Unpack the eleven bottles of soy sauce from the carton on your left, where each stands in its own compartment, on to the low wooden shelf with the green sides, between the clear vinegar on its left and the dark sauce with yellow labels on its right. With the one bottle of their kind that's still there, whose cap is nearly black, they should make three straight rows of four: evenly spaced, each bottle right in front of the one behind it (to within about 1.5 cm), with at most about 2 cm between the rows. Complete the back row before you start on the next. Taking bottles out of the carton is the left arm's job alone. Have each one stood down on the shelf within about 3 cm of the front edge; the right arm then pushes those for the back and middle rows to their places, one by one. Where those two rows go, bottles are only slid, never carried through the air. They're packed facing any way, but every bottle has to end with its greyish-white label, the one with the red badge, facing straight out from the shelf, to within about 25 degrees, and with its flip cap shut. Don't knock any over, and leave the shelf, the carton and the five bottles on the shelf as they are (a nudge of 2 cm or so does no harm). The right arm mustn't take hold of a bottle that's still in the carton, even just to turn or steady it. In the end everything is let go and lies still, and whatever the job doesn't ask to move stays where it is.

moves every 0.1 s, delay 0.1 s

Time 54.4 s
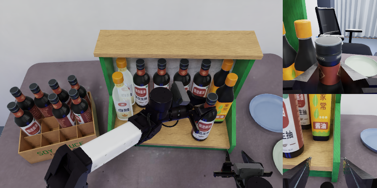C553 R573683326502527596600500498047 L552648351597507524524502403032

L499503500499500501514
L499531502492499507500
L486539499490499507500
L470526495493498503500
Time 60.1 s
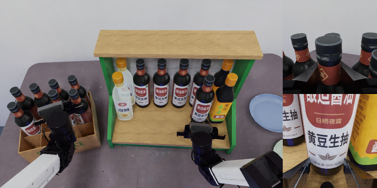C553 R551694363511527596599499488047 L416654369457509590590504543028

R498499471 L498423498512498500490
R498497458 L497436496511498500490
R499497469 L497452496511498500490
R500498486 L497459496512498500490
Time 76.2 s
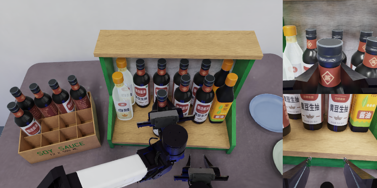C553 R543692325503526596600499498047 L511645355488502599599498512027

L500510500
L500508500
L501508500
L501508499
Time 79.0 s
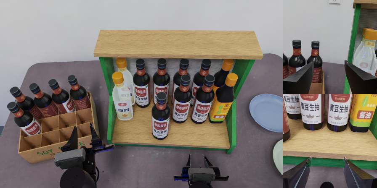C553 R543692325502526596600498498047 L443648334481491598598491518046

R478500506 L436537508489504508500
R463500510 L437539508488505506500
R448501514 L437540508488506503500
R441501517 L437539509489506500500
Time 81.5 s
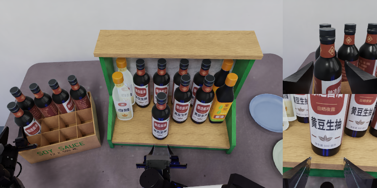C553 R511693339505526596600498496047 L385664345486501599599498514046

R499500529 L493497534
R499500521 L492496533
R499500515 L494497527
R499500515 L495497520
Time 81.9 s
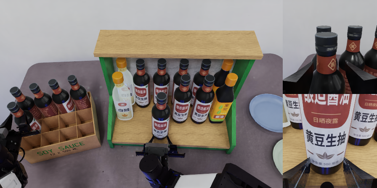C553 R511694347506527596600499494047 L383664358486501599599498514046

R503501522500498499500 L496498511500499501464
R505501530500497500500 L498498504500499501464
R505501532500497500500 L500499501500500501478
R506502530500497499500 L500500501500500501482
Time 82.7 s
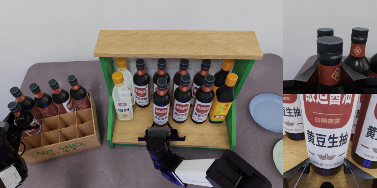C553 R513694362502526596600499499047 L382664360484501599599498516028

R505503514 L500483500503500503490
R505503513 L500471500505500504490
R505502510 L500453500505500504490
R505502506 L500435500507500504490
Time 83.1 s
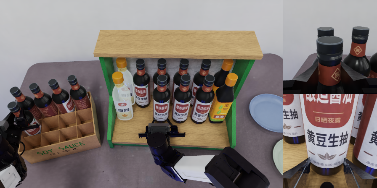C553 R513694366501526596600499499047 L382664360484507598599497516028

R504502497 L500418500509500505490
R504502490 L500407500512500507490
R503500472 L501414499512501507490
R500496458 L501426499511501507490
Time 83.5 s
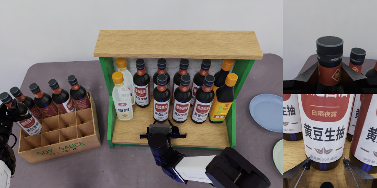C553 R515695361503527596600497498047 L382646361484509598599496516028

R497496467 L501444498510501506490
R500497484 L502455498511500507490
R503499495 L502457498512500508490
R501499498 L502455498514500509490
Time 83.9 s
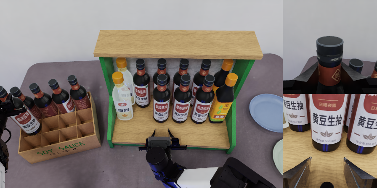C553 R513694352502527596600498498047 L382644361484513598598494517028

L502454498514501509490
L502453498514501509490
L502454498514501509490
L502458499513501508490
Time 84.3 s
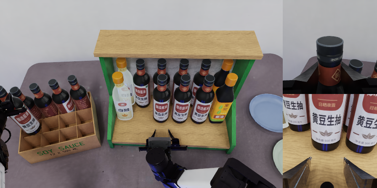C553 R513694352502527596600498498047 L382641361484510598599495516028

L501467499511500507490
L500480499507500505490
L499489500504500503490
L499493500
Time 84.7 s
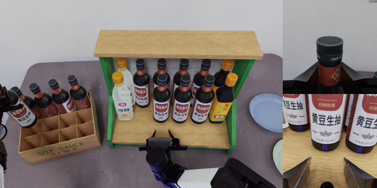C553 R513694352502527596600498498047 L382634361485502599599498515028

L500495500
L500497500
hold
hold
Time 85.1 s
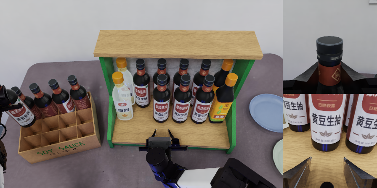C553 R513694352502527596600498498047 L382633361485500599599499515028

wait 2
R500500498
R501500495 L502500500
R503499476 L512500498499503499490
R505497458 L522499497499506499490
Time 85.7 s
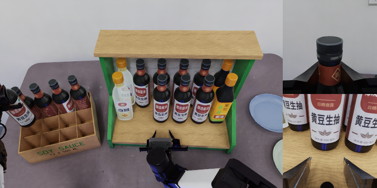C553 R514694349502527596600498498047 L383632360485499599599500515028

R507497447 L540500494498511499490
R510498444 L554505492497515498490
R509499461 L566508491496518498490
R507500479 L569508491496518498490
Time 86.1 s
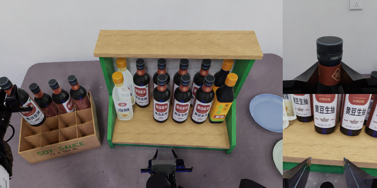C553 R515692329500526597600499500047 L402628357502497600600500498028

R505501493 L569506490496517498490
R503501498 L567506490496517499490
R502501500 L566507491495516499490
R502500500 L565509492495515500490
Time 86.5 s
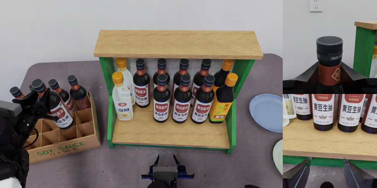C553 R516692327501526596600499499047 L427626353525497597597500475028

L565511495495514500490
R502501500 L565512497496513501490
L565513499496512501490
L565513501496512501490
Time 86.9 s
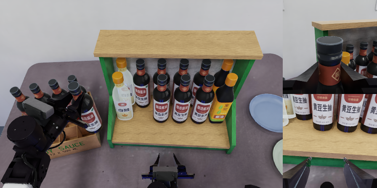C553 R516692327502526597600499499047 L458628349547500588588499453028

L563515505497513501490
L561513507500513501490
L555518511501511501490
L551523514501510501490
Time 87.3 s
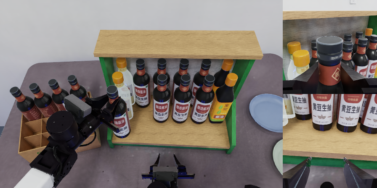C553 R516692327502526597600498498047 L480634350561503579579498439028

L537525514500508501490
L526525511500506501490
L513519507501503500490
L507516504
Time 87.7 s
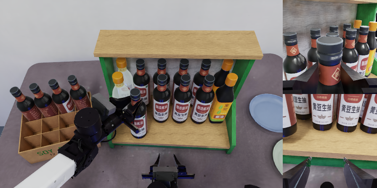C553 R516692327502526597600498498047 L494644354569504572572498431028

L503515501
L501515500
L501512499
L500509499
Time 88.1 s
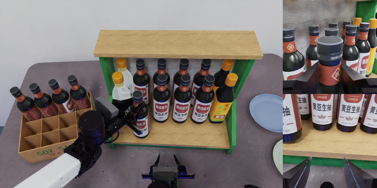C553 R516692327502526596600498498047 L494647355569503572572499431028

L500507499
L500506500
L500506500
L500507499
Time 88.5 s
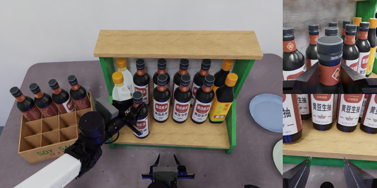C553 R516692327502526596600498498047 L494647355569502572572499431028

L500506499
L500506500
L501505500
L500504500
L500503499
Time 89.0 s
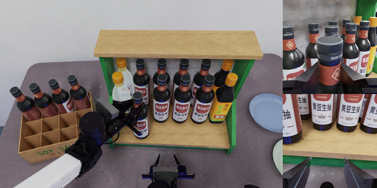C553 R516692327502526596600498498047 L494648355569503572572499431028

L500502499
hold
hold
hold
L501500500500500500519
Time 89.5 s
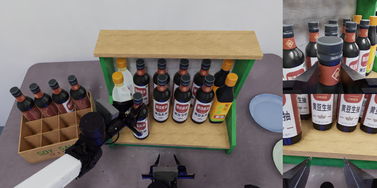C553 R516692327502526596600498498047 L494649355569504572572499431028

L500500500500500500519
L500504499499500501514
L500537500488500506500
L490540491487500506500
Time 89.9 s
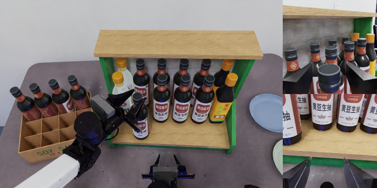C553 R516692327502526596600498498047 L494641354569494572572502431046

L480525480492500504500
L462521475494495502500
L449524475493490502500
L437530493492479502500
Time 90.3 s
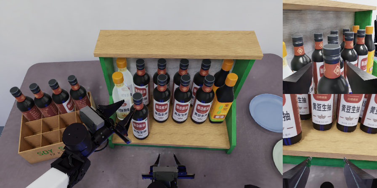C553 R516692327502526596600498498047 L480643345565494576576502435046

L431533510492471501500
R498500500 L426538524491464500500
R495500501 L425535528492460500500
R478500507500499501500 L425534530493458499500
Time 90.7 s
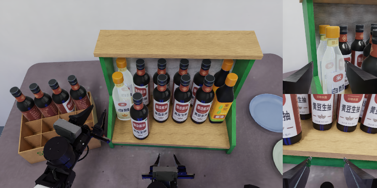C553 R516692327502526596600498498047 L458649350535494594594501465046

R462500511500498501500 L424535530493457499500
R451501514499496500500 L426535529493459499500
R446503515499496499500 L429532528494461499500
R461503510499496499500 L447528520495471499500
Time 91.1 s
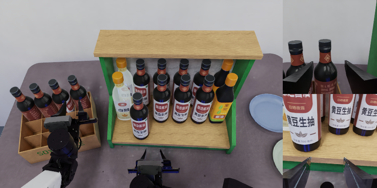C553 R499692334500526597600499500047 L428658365477496597597499523046

R478503504499497499500 L463524512494480500500
R490502501 L481519505494490500500
R495502500 L492518500493495500500
R497501499 L497517499493498500500
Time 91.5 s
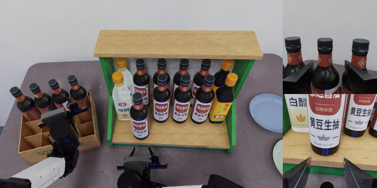C553 R494693335499526596600499502047 L419660369461495592592497539046

R497501499 L498518499493498500500
R497501499 L499518499493499500500
R497501499 L498518499492499500500
R497501499 L499515500493499500500
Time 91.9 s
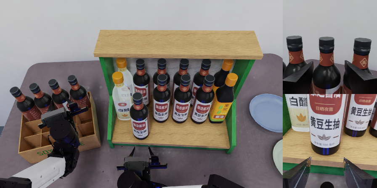C553 R494693335498527596600499502047 L419661369461497592592498539046

L499510500496499500500
L499505499
L500502500
hold
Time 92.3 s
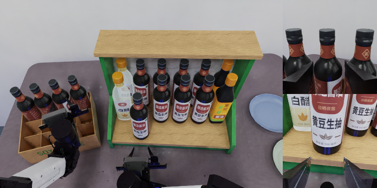C553 R493693335498527596600498503047 L419664369460500592592500540046

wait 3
R500500504 L499500503
R500500509 L498500506
R500500522 L492499518
R499499533 L486498528
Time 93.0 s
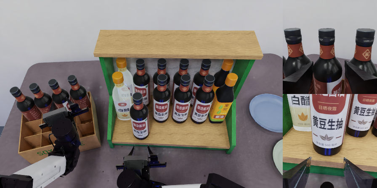C553 R493694338498527596600498503047 L417664372459500591591500541046

R500498530 L485499531
R500498521 L487500530
R499499515 L491501523
R499500515 L493501517
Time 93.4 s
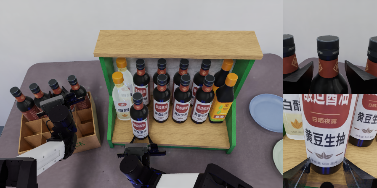C553 R493694347498527596600498503047 L412663382458500591591500542046

R503500523 L497500509500501500463
R505500531 L499501504500501500463
R507501534 L500501501500501500477
R507501533 L501501501500502500482
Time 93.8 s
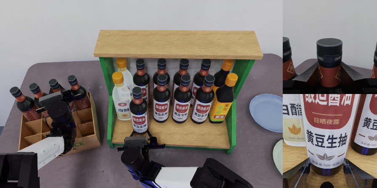C553 R493693356496527596600499504047 L411663385458500591591500542028

R508502526 L501501501500502500482
R509502521 L502501501499501500482
R509503517 L502498501500501500490
R509503517 L502496501
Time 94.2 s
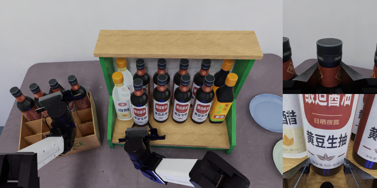C553 R493694362496527596600499505047 L411663385458500591591500542028

R509502517 L502482501503501500490
R509503516 L501469500505501500490
R509503512 L501451500506501500490
R509503508 L500433500507500501490
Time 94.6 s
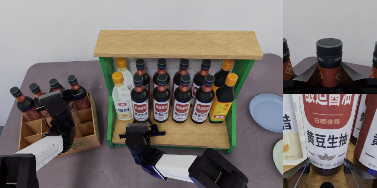C553 R494694366495527596600499505047 L412663386460507592592502539028

R508502501 L498416499510499501490
R508502496 L497402498515498501490
R507501476 L497408497516498501490
R505498458500503499500 L497421496515498501490
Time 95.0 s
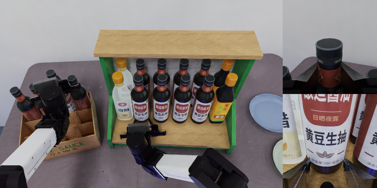C553 R496695364497528596600498504047 L412647387462511592592504538028

R500495464 L497441496514498501490
R497495478 L497452496514498501490
R501497492 L497453496515498501490
R501497496 L497450496516498501490
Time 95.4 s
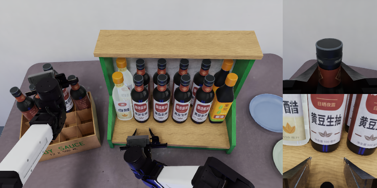C553 R495695354498528596600497503047 L412645387462514591592505538028

R499497497 L497448496518498501490
R499496498 L497448496518498501490
R499496498 L497453496516498501490
R499496498 L498464497513498501490
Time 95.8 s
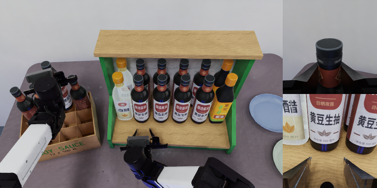C553 R495694353498528596600497503047 L412638386460508592592503539028

R499498498 L499478499509499500490
L501489500505500500490
L501496501
L501498501
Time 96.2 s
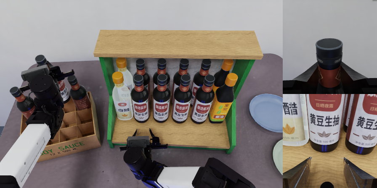C553 R495694353498527596600498503047 L411633386459501591591500541028

L501498500
hold
hold
hold
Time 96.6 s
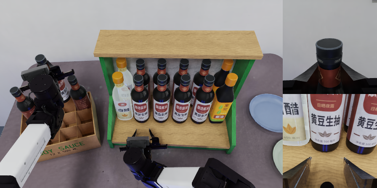C553 R495694353498527596600498503047 L411632386459500591591500541028

hold
R503499500
R505499499 L501500499
R523497494 L504499489
R540496489 L508498480500501500490
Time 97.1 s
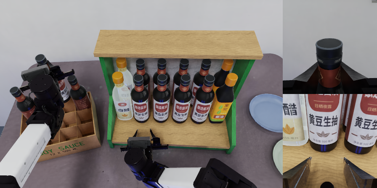C553 R499694351498527596600498502047 L412632385460500592592500540028

R556492486501501500500 L515496466499502500490
R564491482 L522497456498503499490
R568490481 L533500455496507500490
R568490481500500501500 L542502459495511500490
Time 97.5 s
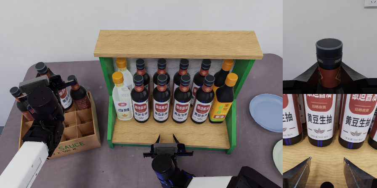C553 R524690343500527596600498500047 L420628369464499593593499536028

R567490480 L555506470495516500490
R568491480 L562507477495520500490
R568493479500499499500 L566508482496522501490
R567495479 L567508483496523501490
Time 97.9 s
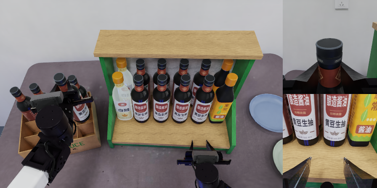C553 R549686336502526597600501497047 L440626358484500599599499516028

R563496480498498498500 L568507484496523502490
R559499479497497497500 L568507484496523502490
R541503483496496497500 L569509488497524502490
R523505488496495498500 L569509492498524502490
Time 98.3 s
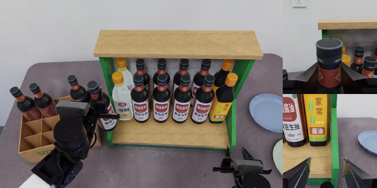C553 R578682327506524597600501494047 L469627350519503598598499481028

R507504495498496499500 L570510497498524502490
R499502498499497499500 L571509500499525502490
R497499499 L571508502500526501490
R498499500 L571508502500526501490
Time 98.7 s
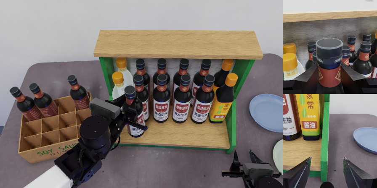C553 R580684325504527596600500496047 L496632349549506587587500451028

R498498500 L572508502500525500490
R498497500 L572508501501525500490
R499497500 L571508502501523501490
L570508502501522501490
